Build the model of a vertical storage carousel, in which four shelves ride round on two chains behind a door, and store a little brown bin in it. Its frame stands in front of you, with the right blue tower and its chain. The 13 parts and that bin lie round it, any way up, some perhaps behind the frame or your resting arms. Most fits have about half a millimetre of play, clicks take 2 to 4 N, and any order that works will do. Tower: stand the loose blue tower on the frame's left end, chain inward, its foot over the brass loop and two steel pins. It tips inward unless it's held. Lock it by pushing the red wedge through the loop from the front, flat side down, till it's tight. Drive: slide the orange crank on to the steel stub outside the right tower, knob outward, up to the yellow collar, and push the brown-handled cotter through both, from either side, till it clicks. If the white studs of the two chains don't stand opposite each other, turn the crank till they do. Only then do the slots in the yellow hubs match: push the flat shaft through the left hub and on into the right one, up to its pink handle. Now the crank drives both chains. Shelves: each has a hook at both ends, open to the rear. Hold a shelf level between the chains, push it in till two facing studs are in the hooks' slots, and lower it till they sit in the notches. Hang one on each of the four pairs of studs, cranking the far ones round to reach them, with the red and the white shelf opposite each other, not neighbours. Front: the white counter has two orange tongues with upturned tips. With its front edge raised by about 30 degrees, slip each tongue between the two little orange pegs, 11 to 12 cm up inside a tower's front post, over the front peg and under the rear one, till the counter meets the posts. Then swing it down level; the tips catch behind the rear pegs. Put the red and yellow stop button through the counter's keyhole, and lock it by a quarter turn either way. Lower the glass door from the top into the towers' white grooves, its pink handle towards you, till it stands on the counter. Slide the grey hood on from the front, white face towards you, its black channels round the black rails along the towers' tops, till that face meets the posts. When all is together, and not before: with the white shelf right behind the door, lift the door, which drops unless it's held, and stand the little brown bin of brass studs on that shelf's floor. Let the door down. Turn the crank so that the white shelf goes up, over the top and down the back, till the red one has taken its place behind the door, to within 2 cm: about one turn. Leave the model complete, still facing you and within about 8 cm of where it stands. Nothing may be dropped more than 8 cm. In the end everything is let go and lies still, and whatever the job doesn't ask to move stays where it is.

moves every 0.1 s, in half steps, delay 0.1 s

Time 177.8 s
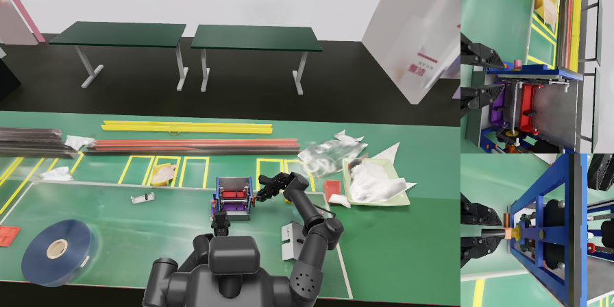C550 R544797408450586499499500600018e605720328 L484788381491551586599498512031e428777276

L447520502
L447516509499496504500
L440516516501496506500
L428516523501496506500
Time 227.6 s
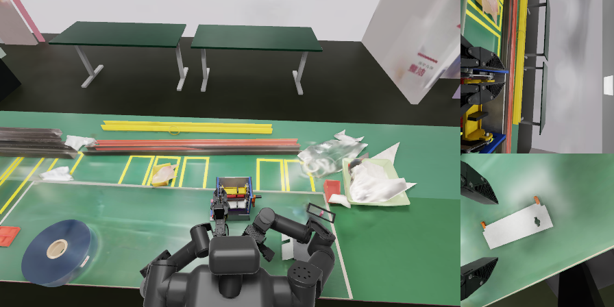C550 R513810329476597492445480419090e597742322 L486751397495511599600496505023e420772294

R494512501506478485500 L427504503497492493500e475500453
R496510499508478486500 L431518501493494495500
R499510502508478486500e461468541 L436528501493498500500
R497508500506480487500e464464541 L441530500492498501500
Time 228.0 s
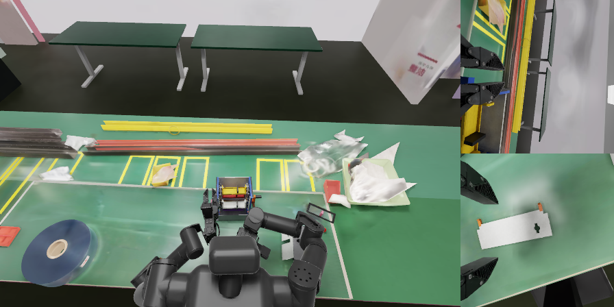C550 R511813327488599494458490410090e588739330 L472754397492515599599492509023e413771286

R501504508506488492500 L463516501
R503504507505490493500 L480516501495502504500
R504504505505488493500 L486524500492506504500
R500504503505488493500e479472522 L483526500492504504500
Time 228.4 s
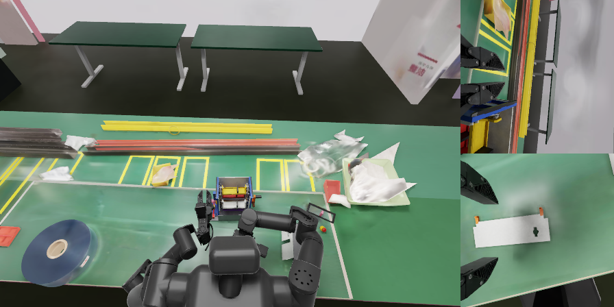C550 R512814328494600497466495406090e584735335 L466759397494521598600494508023e408768283

R500504503503492495500e484466523 L486520500494502505500e492496487
R503500507503492495500 L490518500495504504500e495498489
R504500505503494495500 L493514500
R500500503502496497500 L491512499498502503500
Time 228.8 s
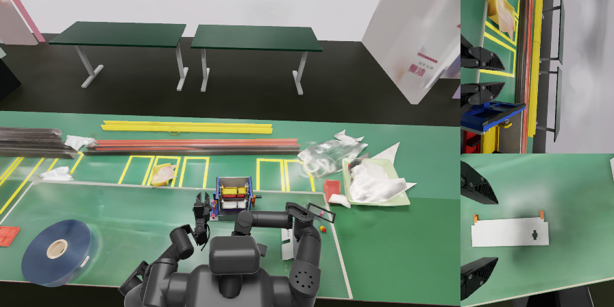C550 R512815329497600499470498404090e581731338 L464763397495524597600497506023e405767281

R500502503501496498500 L493512500
R500502503501496498500e490474515 L492510501496502502500
R500502503502496497500e488468516 L492512501
R503498507505496496500 L493506503
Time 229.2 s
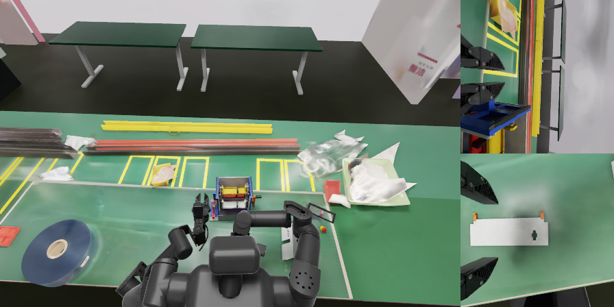C550 R512815329499600500473499404090e579729339 L463765397496526596600498504023e404766281

L497504500
hold
hold
hold
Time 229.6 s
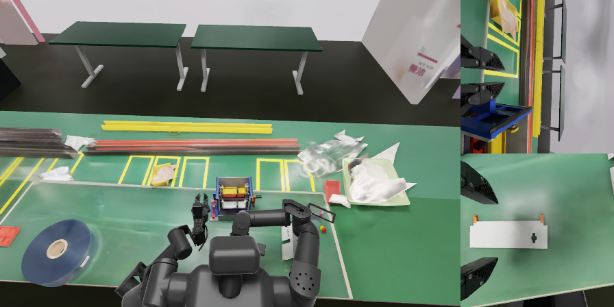C550 R512815329499600500473500404090e578727340 L463766397496526596600498504023e404766280

hold
hold
hold
R498526499
R497550498
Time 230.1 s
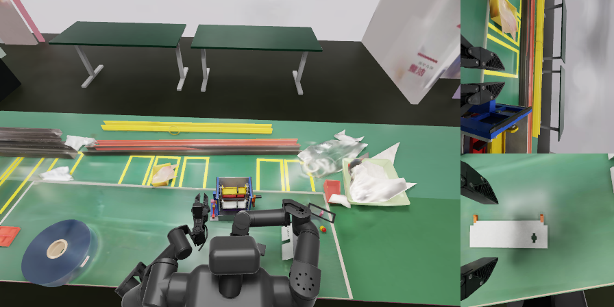C550 R512816329499600501473501404090e578728340 L463766397496526596600499504023e403766280

R500540490
R500532490
R500534497499498502500e494502501
R501536496e493498503
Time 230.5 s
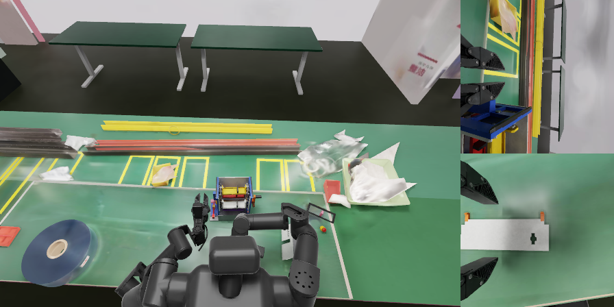C550 R511825328498600500474500404090e577732338 L463766397496526596600499504023e403766280

R503526500
R501522498
R501520498
R501518498
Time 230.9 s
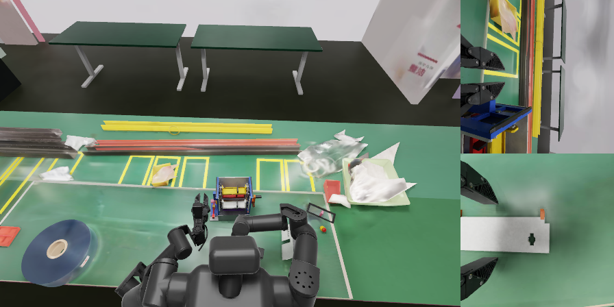C550 R511829329498600501475500403090e577732338 L463766397496526596600499504023e403766280

R501516498e492496504
R500512497e494492505
R503510502
R502512501
